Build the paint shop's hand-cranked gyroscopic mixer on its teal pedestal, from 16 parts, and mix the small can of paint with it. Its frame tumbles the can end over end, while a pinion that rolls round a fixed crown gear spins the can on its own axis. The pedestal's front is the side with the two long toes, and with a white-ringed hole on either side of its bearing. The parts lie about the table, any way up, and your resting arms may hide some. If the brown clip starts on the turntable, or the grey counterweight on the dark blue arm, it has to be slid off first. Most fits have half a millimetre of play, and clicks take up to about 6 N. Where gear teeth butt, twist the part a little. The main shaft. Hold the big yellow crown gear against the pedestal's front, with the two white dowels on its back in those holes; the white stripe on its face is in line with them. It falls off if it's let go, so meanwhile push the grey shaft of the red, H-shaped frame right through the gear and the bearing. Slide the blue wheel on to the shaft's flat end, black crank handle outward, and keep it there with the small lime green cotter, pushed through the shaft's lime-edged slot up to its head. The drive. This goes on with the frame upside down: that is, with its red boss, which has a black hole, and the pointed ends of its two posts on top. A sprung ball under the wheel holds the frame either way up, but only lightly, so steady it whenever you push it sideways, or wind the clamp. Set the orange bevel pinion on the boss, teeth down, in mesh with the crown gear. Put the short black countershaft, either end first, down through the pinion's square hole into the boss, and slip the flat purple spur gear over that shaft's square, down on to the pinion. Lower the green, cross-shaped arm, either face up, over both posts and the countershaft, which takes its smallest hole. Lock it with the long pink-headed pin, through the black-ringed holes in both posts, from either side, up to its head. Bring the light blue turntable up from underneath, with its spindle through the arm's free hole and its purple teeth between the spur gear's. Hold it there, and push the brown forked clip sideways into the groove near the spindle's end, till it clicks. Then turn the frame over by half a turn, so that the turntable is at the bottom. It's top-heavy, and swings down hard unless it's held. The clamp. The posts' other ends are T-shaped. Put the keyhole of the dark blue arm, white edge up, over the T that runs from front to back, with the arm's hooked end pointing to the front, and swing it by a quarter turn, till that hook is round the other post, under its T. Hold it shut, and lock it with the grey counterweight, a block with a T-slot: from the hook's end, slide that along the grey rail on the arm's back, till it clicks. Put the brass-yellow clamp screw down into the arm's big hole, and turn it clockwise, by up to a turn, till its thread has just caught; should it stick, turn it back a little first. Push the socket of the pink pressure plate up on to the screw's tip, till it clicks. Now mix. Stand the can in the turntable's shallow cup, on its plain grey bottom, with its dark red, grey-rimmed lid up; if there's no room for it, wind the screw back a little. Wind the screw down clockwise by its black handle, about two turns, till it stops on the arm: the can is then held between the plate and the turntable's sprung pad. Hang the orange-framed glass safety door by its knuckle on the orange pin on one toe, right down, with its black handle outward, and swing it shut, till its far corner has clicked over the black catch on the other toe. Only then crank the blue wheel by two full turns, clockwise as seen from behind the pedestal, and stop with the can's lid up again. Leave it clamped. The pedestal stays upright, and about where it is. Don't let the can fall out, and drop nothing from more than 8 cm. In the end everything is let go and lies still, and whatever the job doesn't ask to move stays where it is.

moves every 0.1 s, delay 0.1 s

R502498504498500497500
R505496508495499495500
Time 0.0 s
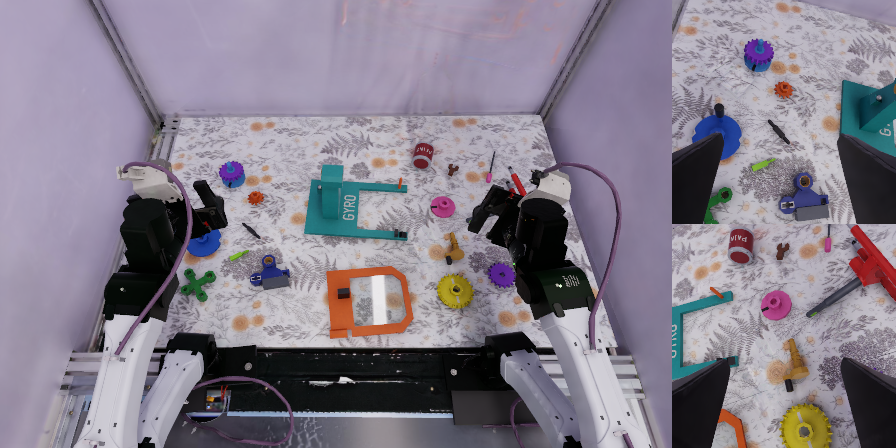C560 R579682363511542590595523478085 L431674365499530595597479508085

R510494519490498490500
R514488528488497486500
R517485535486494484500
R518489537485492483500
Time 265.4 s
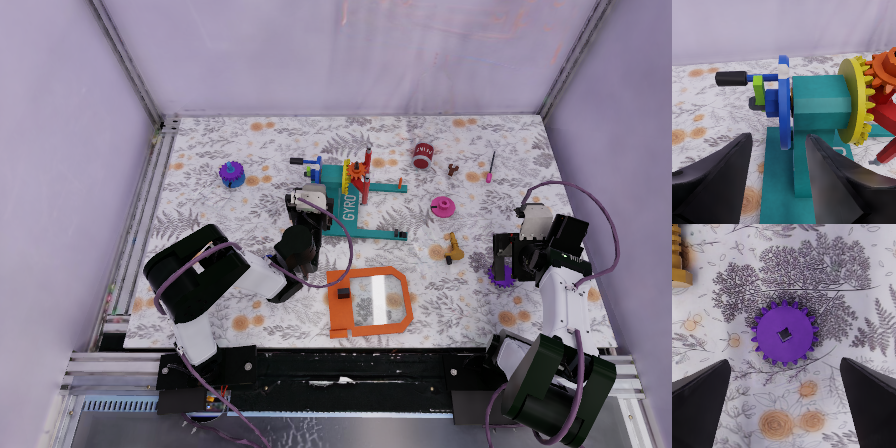C560 R598724355498581559600499505084 L486701391508492599600505492039

L506496515502502496500
L504495515502501496500
L504494515502501496500
L504492515502501495500
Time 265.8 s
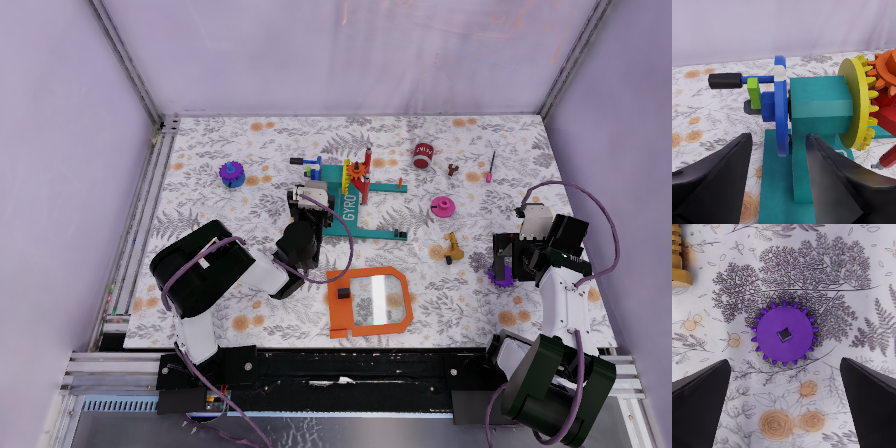C560 R598724355498581559600499505084 L486702394509492599599505491039

L504492512502501495500
L503492510502501496500
L503493507502501496500
L503493507502500496500
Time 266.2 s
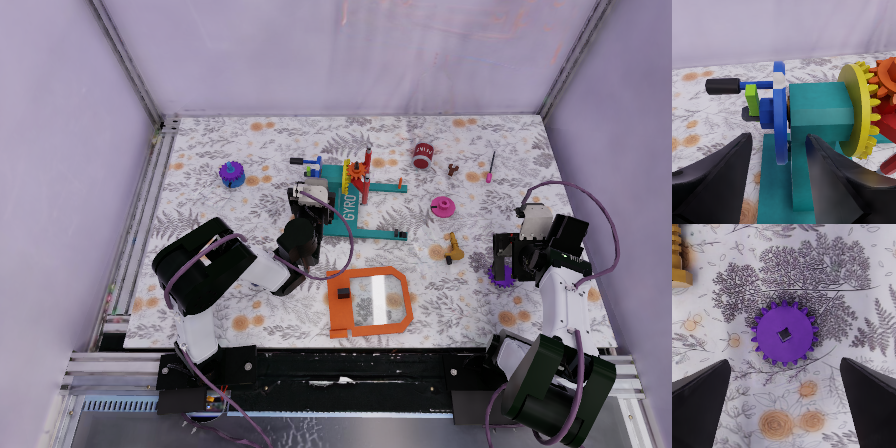C560 R598724355498581559600499505084 L487702395509492599599505491039

L502493507502500496500
L502493507502500496500
L501493506501500496500
L501495504
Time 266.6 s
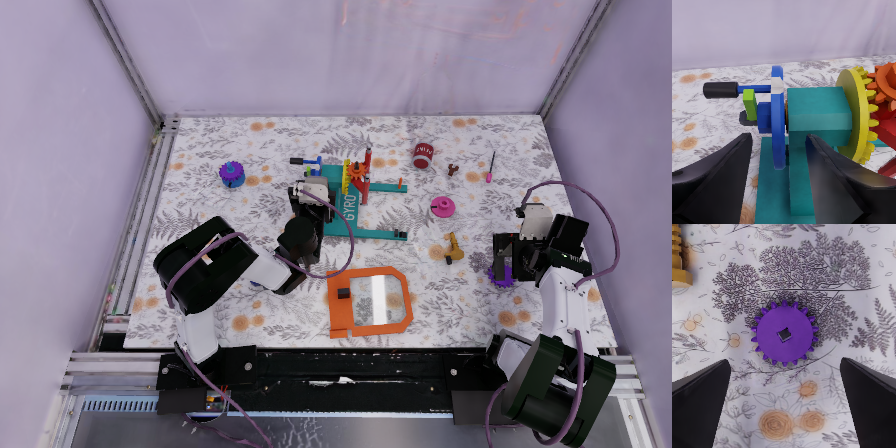C560 R598724355498581559600499505084 L487701397509491599600503491039

L501498501500500499461
L501500500500500500461
L500501500500500501474
L500501499500500501492
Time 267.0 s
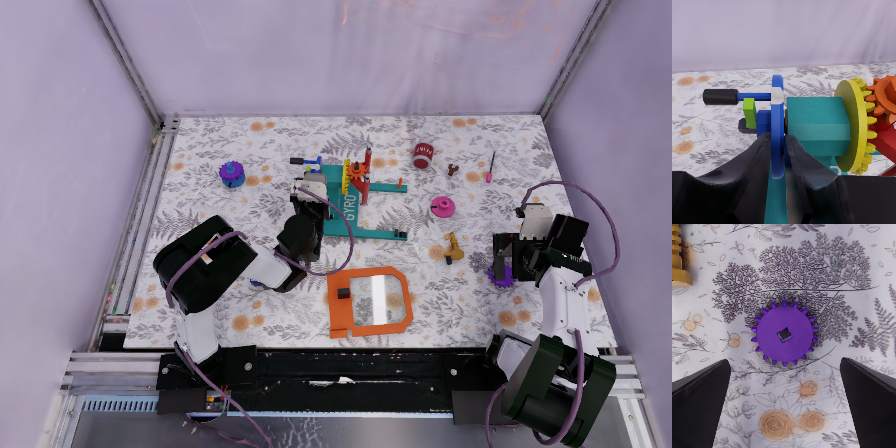C560 R598724355498581559600499505084 L487700397509490599600501491009

L500501499500500501492
L500501499500500501492
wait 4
L500500500498500500492
L500499501496500500492
L500498503493500501492
L500498503489500501492
L499498503487500501492
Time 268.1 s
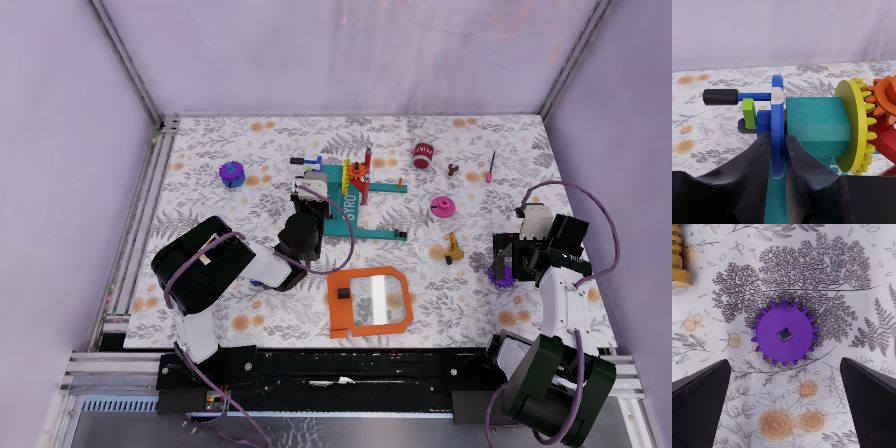C560 R598724355498581559600499505084 L488700397509492599600502491009

L499497504486500500492
L499498504486500500492
L499498504486500500492
L499498503488501500492
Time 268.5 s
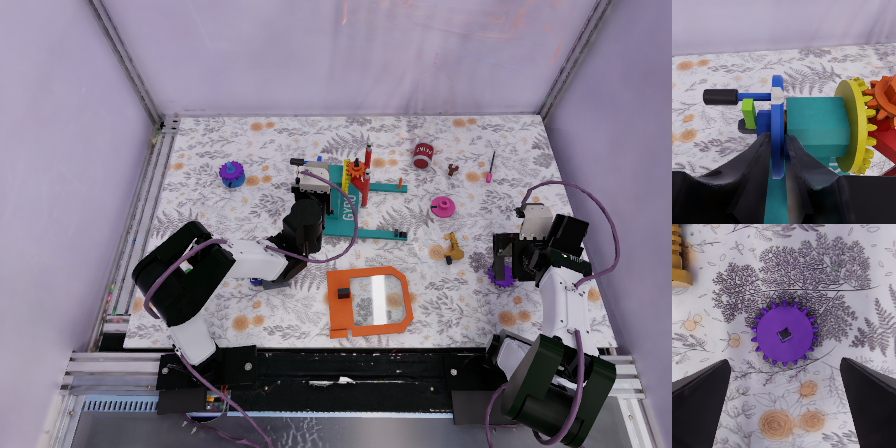C560 R598724355498581559600499505084 L488699398508505600600502492009

L498499502490501499492
L498499501493501499492
L498500501495501499492
L498500500496500499492
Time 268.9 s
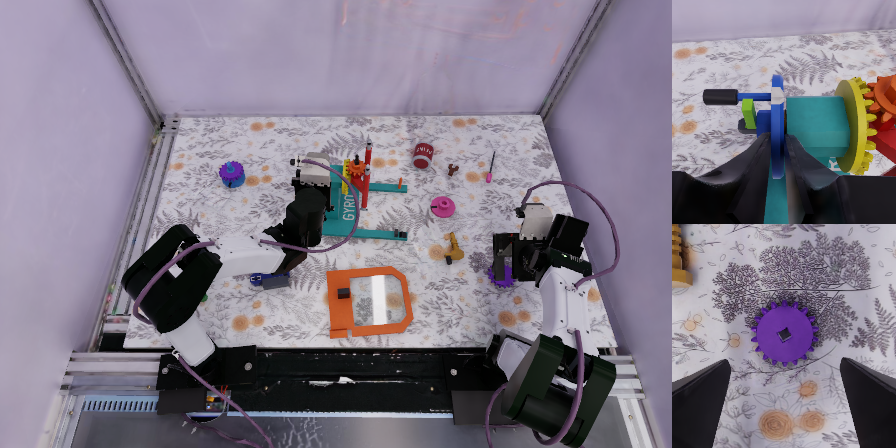C560 R598724355498581559600499505084 L488699399508511599600502492009

L498500500497500499492
hold
hold
hold
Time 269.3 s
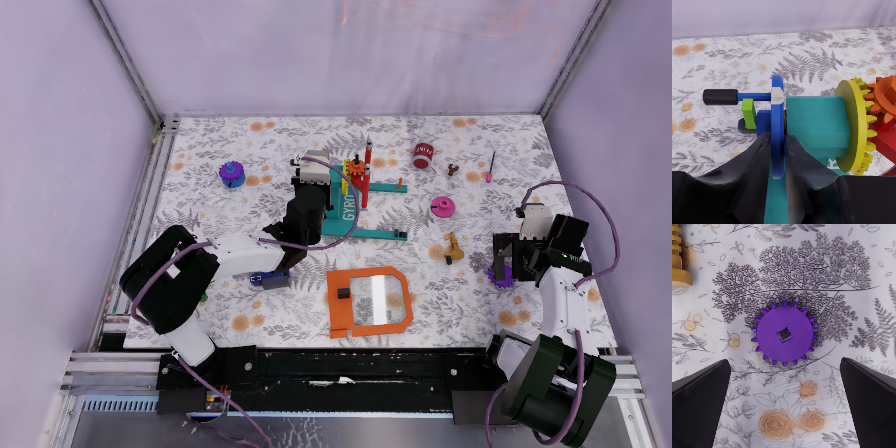C560 R598724355498581559600499505084 L488698399509513599600501491009

hold
hold
hold
hold
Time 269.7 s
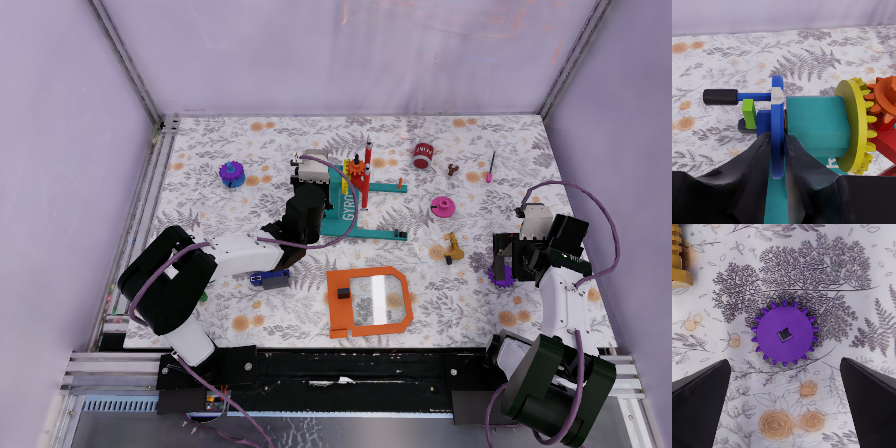C560 R598724355498581559600499505084 L488699399509514599600501491009

R498503499498503500500
R496505498496506501500
R496509495493514501500
R496512492490520501500
R498514490488527500500
R500516488488531499500
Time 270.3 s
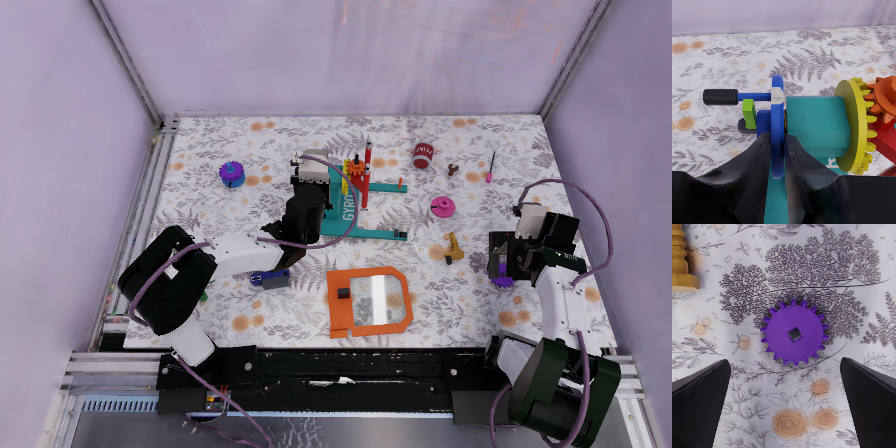C560 R595726354502583555600501495084 L488699399509514599600501491009

R503514487490533497500
R505512488492535495500
R507510489495536493500
R508510489496536492500
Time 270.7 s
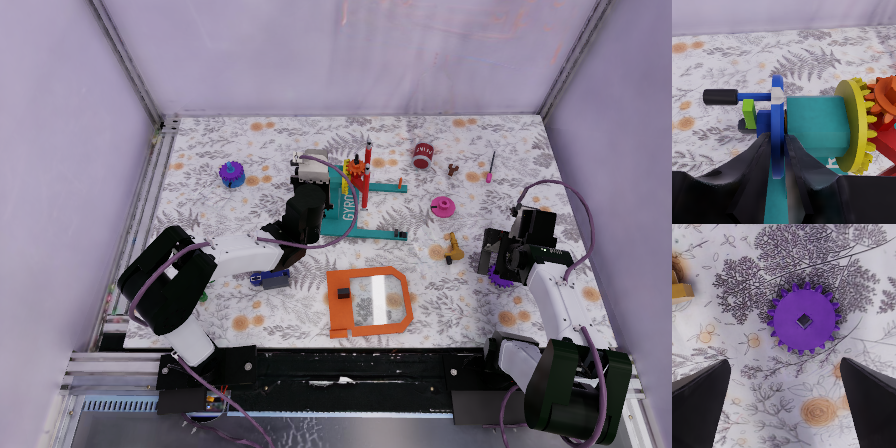C560 R593728353515587547596499471084 L488698399509514599600501491009

R510507491500536490500
R512504492503535488500
R513501494506534487500
R514499494508534486500
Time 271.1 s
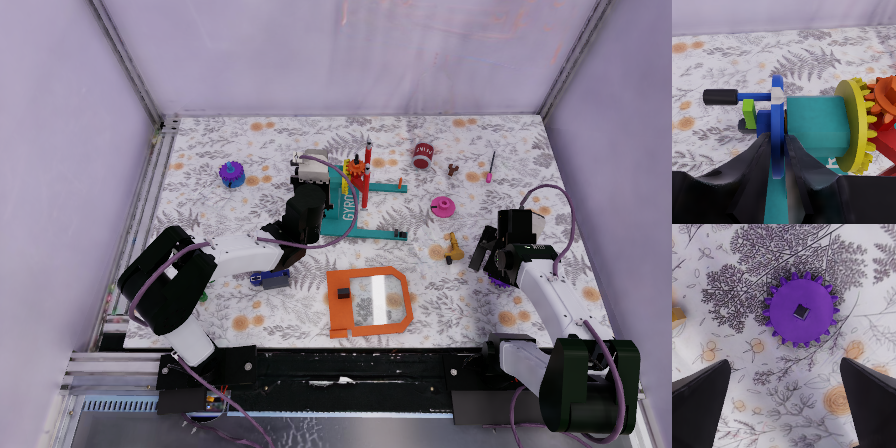C560 R592729352532585543585495447084 L488698399509514599600501491009

R515497495511532486500
R515495497514531485500
R515491499517529485500
R515490500519527484500
